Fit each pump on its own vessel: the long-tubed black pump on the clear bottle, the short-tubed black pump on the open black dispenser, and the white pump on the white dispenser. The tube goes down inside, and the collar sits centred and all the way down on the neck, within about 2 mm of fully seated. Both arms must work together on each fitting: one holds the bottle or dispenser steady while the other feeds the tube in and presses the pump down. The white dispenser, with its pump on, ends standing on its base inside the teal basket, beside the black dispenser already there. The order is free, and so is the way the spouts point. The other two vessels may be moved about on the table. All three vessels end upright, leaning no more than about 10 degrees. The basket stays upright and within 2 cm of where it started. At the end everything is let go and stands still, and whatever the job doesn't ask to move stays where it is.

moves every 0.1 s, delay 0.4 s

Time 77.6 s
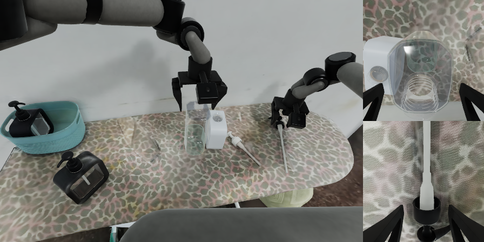C546 R594625364496600494403498524053e598549295 L511587343499599486401498489088e454506294

R498500503501500500471 L499502500500500500489
R499499502501500500471 L499502500500500500489
R499499502 L499503499
L499503499
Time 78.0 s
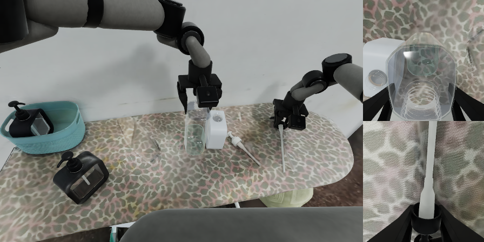C546 R593627363496600492403498524030e596549297 L512588343499599486401498489061e454507294

R501494501 L499500500
R501488501 L500497500
R502485502 L500495500
R502485502 L495495500500499501490
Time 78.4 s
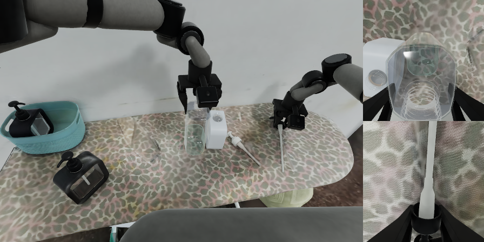C546 R593627363495600492403497524030e596549297 L512588343499599486401498489061e454507294

R501486499 L492495499500498501490
R500485498 L490494498
R501483498e503482497 L490494499501498500490
R502487499e501485498 L493494500
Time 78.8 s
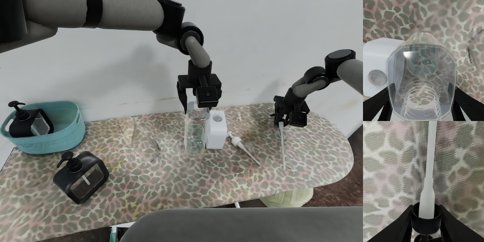C546 R592623363494600493403496524030e597545296 L511588343500599486401498489061e453507294

R497489498 L495495500501496500490
R494491494 L498495499501494500490
R494492490 L498495498501493499490
R496491491 L497494499501493499490
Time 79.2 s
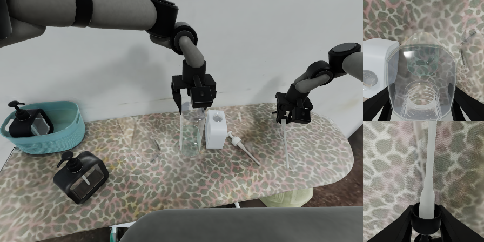C546 R592618361496600492403498524030e599540294 L507588342499599486401497487061e451506292

R496490491 L496494500501493499490
R496491491 L497495500501494499490
R495492491 L498495499501494499490
R495494490 L498495499501494499490
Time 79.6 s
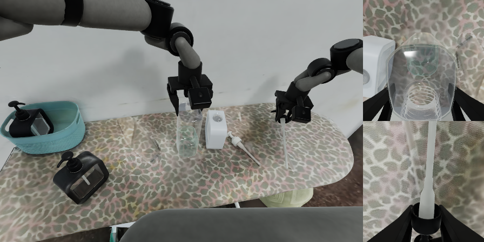C546 R589615359494600493403496524030e601535291 L505588341499599486402496479061e449504290

R494494490 L498495500501495499490
R494493490 L498495501501495500490
R493493490 L498496500501494500490
R493493490 L499495499501494499490e493499495
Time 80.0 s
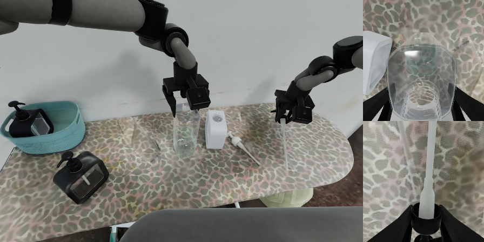C546 R586612355494600493403496524030e604531288 L503588340501599486405496470061e448503288

R493494490 L499495499501495499490e493500494
R496496493 L499495501501496499490
R496496493 L498496501500496500490
R494495491 L498496500500496500490
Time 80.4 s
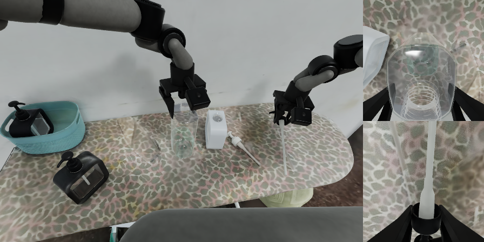C546 R582609351494600493403496524030e606527284 L501588339501599486407496463061e446502286

R491494489 L497496499501495500490
R492493491 L497496500501495500490
R492494490 L498495501501495499490
R492494490 L499495501501495499490
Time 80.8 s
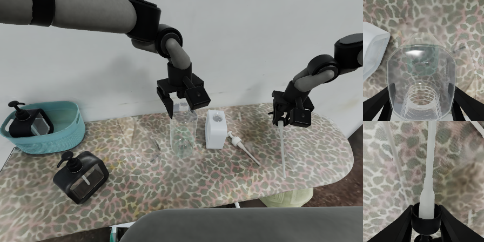C546 R579607348494600493403496524030e607524281 L500587339503599487409497458061e444502285

R492494490 L498495500501494499490
R494495492 L499496500501495499490
R493495492 L499495501501495499490
R492495491 L499495502501495500490
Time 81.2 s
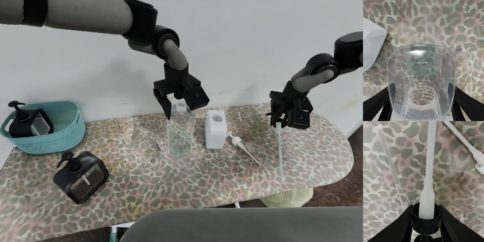C546 R575605344494600493403496524030e608521279 L498588339503599487412496452061e443501283

R491494491 L498495502501495500490
R491493491 L498495502501495499490
R491494491 L498496501501495499490
R491494491 L499496501501495499490
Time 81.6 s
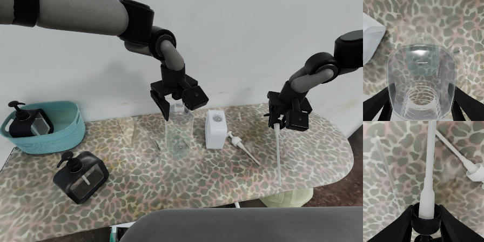C546 R572602341495600493403496524030e609519276 L497588338504599487416496446061e442500282

R492494491 L499495501501495499490
R493495491 L499495502501495499490
R492495493 L499495503501495500490
R491494493 L499496503501495500490
